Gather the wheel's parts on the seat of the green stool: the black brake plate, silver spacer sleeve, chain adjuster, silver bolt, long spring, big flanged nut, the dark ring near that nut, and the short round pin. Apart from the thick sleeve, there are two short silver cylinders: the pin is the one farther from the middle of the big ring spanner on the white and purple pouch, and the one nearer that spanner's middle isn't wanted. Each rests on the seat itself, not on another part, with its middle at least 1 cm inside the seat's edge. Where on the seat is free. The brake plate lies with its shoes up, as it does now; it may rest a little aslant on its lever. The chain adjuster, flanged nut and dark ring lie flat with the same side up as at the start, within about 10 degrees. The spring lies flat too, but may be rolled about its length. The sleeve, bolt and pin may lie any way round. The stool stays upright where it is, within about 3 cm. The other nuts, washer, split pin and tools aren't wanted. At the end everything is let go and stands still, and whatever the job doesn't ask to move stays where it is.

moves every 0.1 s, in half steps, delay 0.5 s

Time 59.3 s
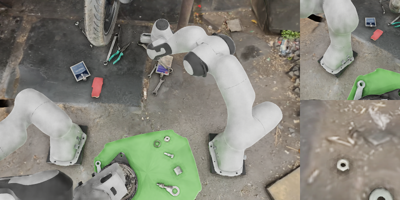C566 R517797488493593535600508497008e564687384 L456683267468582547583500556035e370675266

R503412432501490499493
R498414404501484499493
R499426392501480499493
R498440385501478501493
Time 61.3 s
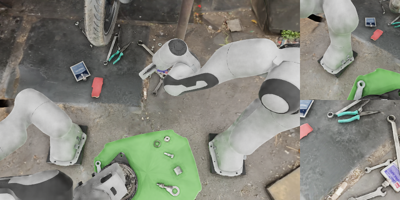C566 R509734395470592526571503571008e603631322 L456683267468582547583500556035e370675266

R492458379500468500493
R492466377499468501493
R494470375497470500493
R494476375497472500493e540516493
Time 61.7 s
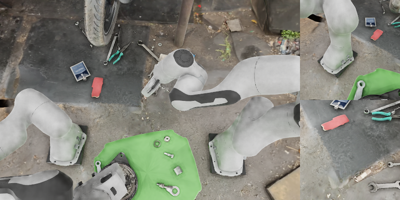C566 R507723370465592519550502586008e620632312 L456683267468582547583500556035e370675266

R491480375500472500493e527512497
R491490375500474500493
R490494374497474500493
R491500372497476500493
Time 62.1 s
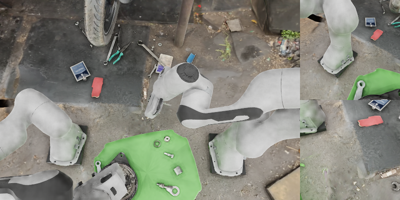C566 R505715343462592510528501596008e633636309 L456683267468582547583500556035e370675266

R490506374499478499493
R488520378499482499493
R485526380497482500493
R488546416497490500493
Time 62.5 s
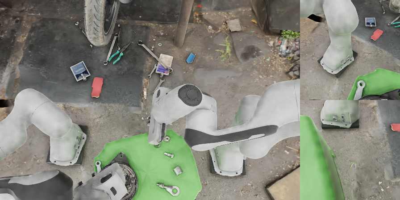C566 R503712316461592503507499600008e637637309 L456683267468582547583500556035e370675266

R492560447
R496560484
R499548496
R500522503
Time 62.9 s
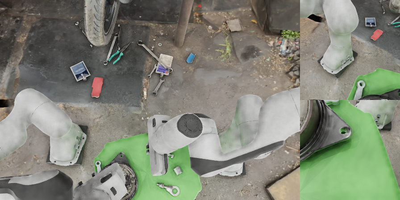C566 R502715290462592497490499600008e632635311 L456683267468582547583500556035e370675266

R499506501
hold
hold
hold
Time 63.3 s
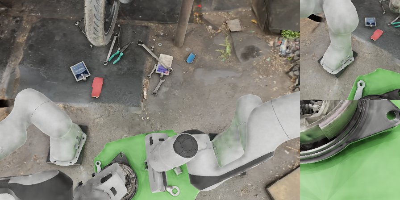C566 R501727283462593496489500599008e624633310 L456683267468582547583500556035e370675266

R500498500500500500516
R500498500500500500516
R500498500500500500515
hold
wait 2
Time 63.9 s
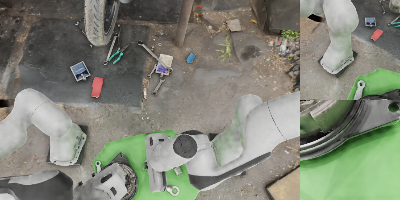C566 R501728283462592496490500599008e622633310 L456683267468582547583500556035e370675266

R500474500
R500446500
R503434530500502500500
R506444557499504499500
R507468599496510496500
R508478615495514494500
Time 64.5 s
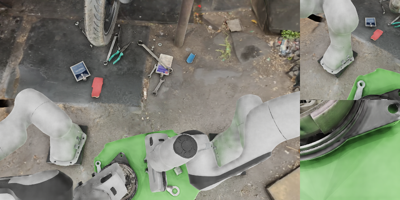C566 R501726283462592496490500599024e624633310 L456683267468582547583500556035e370675266

R509492628495516494509
R508498623495516494509
R508508623495518494506
R508512623495518494500
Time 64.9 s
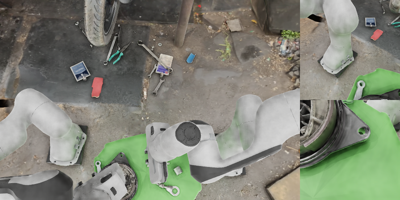C566 R501714295463593497495501600024e632635311 L456683267468582547583500556035e370675266

R506522622495520494500
R505528621493520493500
R502534620493520493500
R502536620493522493500e435482509
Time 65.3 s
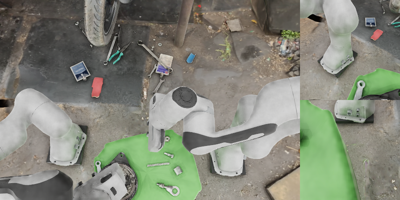C566 R503713322466594497509506599031e634636312 L456683267468582547583500556035e370675266

R504544619493524493500e426484514
R504548613493524493500
R502552612493522493500
R501554613493522493500
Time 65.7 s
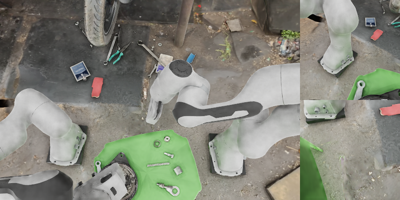C566 R506719348471596497525510596031e627634314 L456683267468582547583500556035e370675266

R501556613492524494500
R501558613492524494500
R501556610493524493500
R501556613493524493500
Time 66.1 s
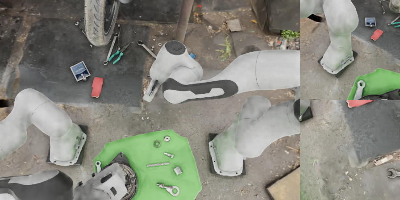C566 R508729373476597498543513589031e612631319 L456683267468582547583500556035e370675266

R500556612492522494500
R501558613492522494500
R501556613492522494500
R502556612493522493500
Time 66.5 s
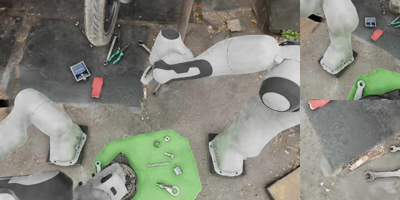C566 R509741397481598496560514579031e594633330 L456683267468582547583500556035e370675266

R501556613492520494500
R501558613492520494500
R500558615493520495500
R500558615495520494500e468584586
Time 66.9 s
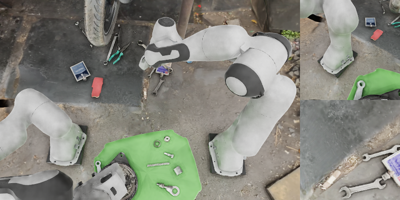C566 R511753421486599494574515566031e578640344 L456683267468582547583500556035e370675266

R501556613493518495500e478592585
R504556616493516495500
R500554609494512497500
R494552600494510497500
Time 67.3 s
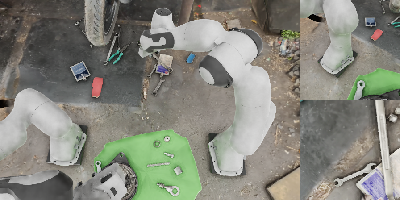C566 R513765445490599491584513552031e566654359 L456683267468582547583500556035e370675266

R497540576
R499526558
R495510524
R494504505
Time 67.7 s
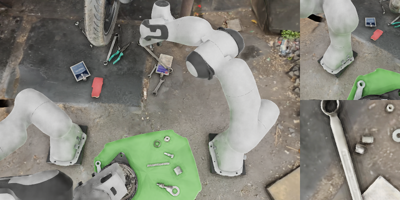C566 R514777468492599489590512541031e562673375 L456683267468582547583500556035e370675266

R497502497
hold
hold
hold
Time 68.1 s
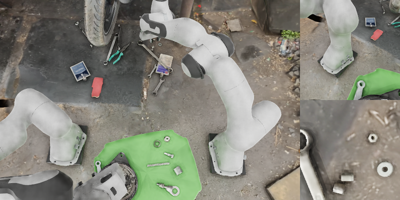C566 R514783481493599487591512539031e562688383 L456683267468582547583500556035e370675266

hold
hold
R497516503503500503500
R494530505505500506500
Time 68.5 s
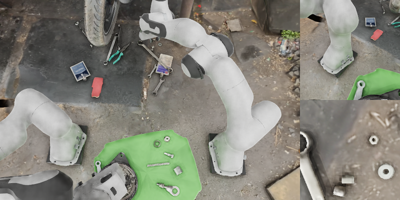C566 R514783480493599487591512539031e562689384 L456683267468582547583500556035e370675266

R494550505508500509500
R491558505509502510500
R491550502507502507500
R494542500
R494526500
R496520504
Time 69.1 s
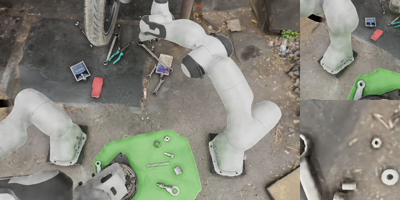C566 R513789481489599491591514539031e562691384 L456683267468582547583500556035e370675266

R497510503
R499504501
R499500501500500500469
R499500501500500500469
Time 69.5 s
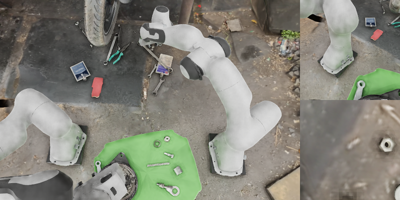C566 R512798481486599493591516539031e561695385 L456683267468582547583500556035e370675266

R499500501500500500483
R500500500500500500483
R500500500500500500483
hold
